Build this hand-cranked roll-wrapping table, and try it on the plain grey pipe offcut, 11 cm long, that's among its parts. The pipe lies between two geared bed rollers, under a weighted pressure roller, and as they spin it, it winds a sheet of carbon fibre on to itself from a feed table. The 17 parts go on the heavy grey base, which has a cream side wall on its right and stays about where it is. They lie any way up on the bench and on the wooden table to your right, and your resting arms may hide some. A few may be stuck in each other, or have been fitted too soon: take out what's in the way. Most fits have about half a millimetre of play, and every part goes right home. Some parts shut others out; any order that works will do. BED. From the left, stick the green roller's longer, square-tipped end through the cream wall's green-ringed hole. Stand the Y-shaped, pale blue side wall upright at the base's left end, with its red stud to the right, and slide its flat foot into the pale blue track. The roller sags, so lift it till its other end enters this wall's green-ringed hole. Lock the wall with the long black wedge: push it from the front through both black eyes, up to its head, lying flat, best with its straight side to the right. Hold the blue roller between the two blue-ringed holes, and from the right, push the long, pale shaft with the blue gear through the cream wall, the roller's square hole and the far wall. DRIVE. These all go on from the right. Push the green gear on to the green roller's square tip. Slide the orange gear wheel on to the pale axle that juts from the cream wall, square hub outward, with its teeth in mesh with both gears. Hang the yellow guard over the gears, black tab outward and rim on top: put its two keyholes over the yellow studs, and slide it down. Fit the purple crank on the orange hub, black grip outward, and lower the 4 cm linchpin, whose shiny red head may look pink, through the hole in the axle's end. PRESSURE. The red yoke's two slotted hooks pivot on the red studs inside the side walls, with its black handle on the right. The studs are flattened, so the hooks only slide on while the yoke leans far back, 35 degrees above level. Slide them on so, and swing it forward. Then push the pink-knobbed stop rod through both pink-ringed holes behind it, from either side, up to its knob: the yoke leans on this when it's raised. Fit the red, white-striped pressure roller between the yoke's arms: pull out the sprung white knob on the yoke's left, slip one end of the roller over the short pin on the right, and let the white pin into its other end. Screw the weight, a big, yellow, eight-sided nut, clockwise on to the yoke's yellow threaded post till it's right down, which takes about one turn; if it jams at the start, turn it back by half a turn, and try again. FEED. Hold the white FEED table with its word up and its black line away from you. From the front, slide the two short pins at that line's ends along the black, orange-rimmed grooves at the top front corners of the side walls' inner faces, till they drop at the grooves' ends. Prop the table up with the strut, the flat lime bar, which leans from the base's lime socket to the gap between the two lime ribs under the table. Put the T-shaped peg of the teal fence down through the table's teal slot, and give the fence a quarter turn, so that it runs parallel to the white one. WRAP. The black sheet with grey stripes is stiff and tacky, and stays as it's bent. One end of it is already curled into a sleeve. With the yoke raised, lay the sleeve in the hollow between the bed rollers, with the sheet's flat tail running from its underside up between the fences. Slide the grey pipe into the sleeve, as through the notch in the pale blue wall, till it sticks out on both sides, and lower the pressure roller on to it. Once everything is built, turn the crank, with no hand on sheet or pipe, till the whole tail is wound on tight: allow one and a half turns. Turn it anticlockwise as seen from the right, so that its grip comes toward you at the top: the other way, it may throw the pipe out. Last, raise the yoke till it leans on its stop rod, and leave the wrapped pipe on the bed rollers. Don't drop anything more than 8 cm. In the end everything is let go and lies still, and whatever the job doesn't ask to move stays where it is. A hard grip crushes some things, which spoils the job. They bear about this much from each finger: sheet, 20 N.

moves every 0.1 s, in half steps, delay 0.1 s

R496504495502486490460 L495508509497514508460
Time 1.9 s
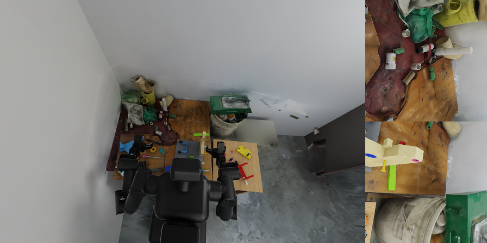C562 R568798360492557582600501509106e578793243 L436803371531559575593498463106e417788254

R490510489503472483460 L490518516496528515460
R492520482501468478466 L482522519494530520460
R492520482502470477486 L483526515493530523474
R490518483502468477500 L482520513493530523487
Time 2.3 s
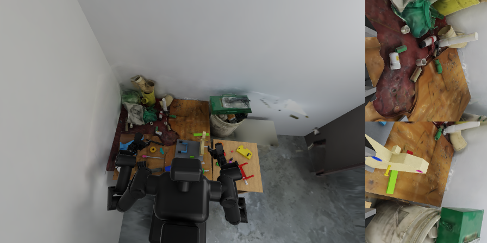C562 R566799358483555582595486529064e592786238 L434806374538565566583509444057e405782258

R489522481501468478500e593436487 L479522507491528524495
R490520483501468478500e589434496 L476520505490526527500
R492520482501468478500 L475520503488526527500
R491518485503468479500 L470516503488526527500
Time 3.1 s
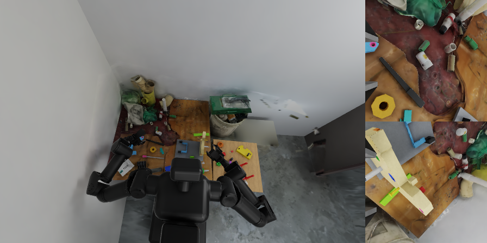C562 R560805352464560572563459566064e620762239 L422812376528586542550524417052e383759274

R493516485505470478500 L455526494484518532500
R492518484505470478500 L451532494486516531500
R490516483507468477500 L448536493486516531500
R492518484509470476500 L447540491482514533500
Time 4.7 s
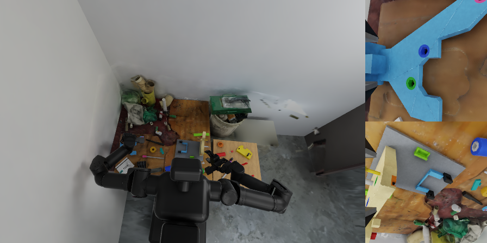C562 R553814342450564559475425561064e636736259 L381838370456590502507506400052e383754295

R493510490508482488500 L491508500
R491512486514476483500
R491514485514474483500
R491514485510478484500
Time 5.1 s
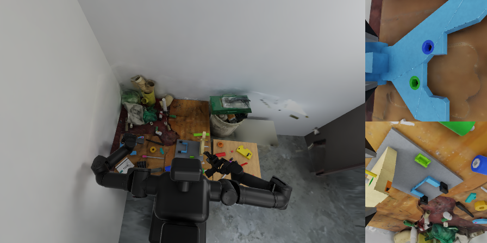C562 R551815340448564556458423549064e637733264 L379839369454589502507505400052e383755296

R495512489507482486500
R496506491504490494500
R497506493504492494500
R495508494507488490500e501482535
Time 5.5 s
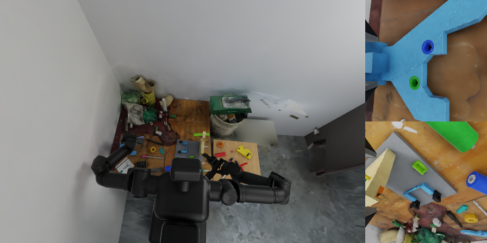C562 R550817339448566555449425542064e637730270 L379839369454589502507505400052e383755296

R491508491508484490500
R494506492507486490500
R497504495504492494500
hold
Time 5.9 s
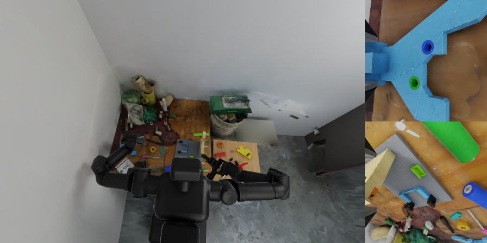C562 R549818337447566553441426533064e637728275 L379839369454589502507505400052e383755296

hold
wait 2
R497506495507488490500
R492512488514476483500
R488514484513472481500
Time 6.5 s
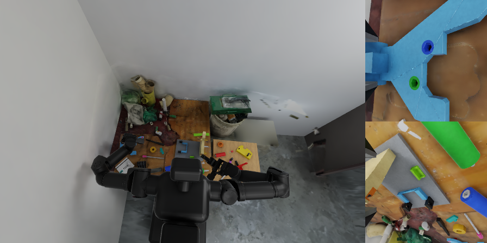C562 R548819336447567552434429523064e637726278 L379839369454589502506505400052e383755296

R490516483513472481500
R490514487515472480500
R491514485515472480500
R489512485515472480500
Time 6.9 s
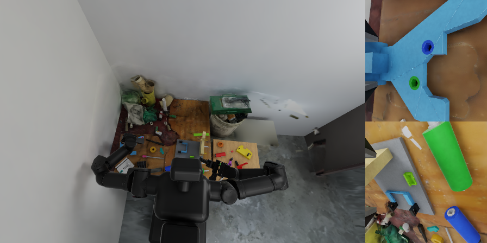C562 R546821333446569549421438500064e635724287 L379839369454589502506505400052e383755296

R491514486515474480500
R489514485515472480500
R489514485515472480500
R489514485515472480500
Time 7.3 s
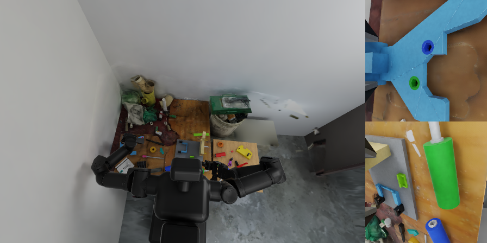C562 R544824330447571546415453477064e632723295 L379839369454589502506505400052e383755296

R489514485515472480500
R489512485513470481500
R489512485513470481500
R489512490511468482500
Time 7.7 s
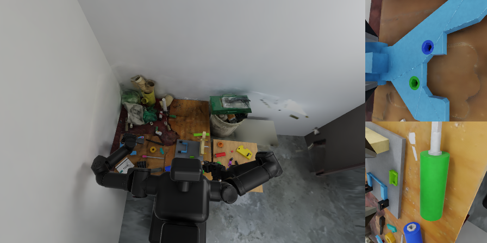C562 R542827327449574543417469454064e628722304 L379839369454589502506505400052e383755296

R488514488509468482500
R490510492509468482500
R490510487507466481500
R490510492507466481500
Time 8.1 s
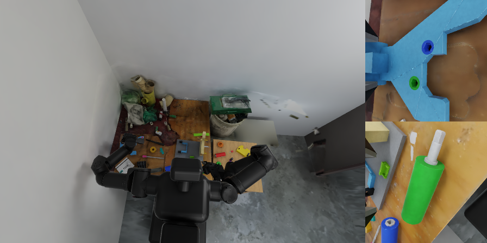C562 R540830324450579534427482434064e622720313 L379839369454589502506505400052e383755296

R488508492505466482500
R490508492503464483500
R490508492501464484500
R490508493501466484500
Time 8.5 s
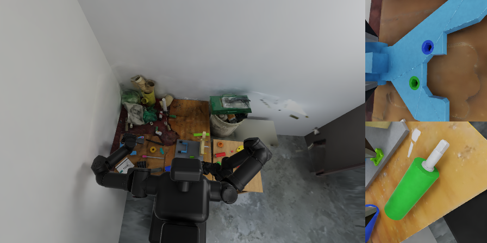C562 R538832321452585523445491417064e612715323 L379839369454589502506505400052e383755296

R489508494501466484500
R488508492501464484500
R488508492501464484500
R488510492501466484500
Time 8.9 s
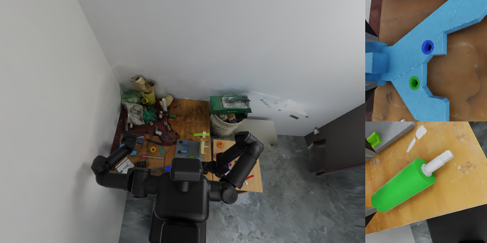C562 R536834318459590511467497406064e600711331 L379839369454589502506505400052e383755296

R488510492501466484500
R490508492500468487500
R491506495501472488500
R492504497502476490500
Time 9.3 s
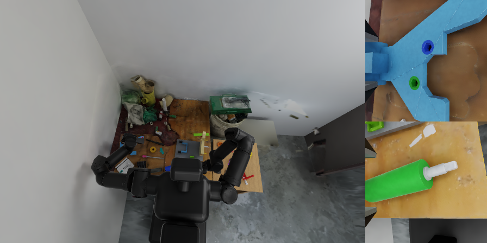C562 R535837316467594503489499401064e589709336 L379839370454589502506505400052e383755296

R492504497502480490500e484506508
R494504496500480491500e494512505
R489504494499480494500
R492504497501484493500
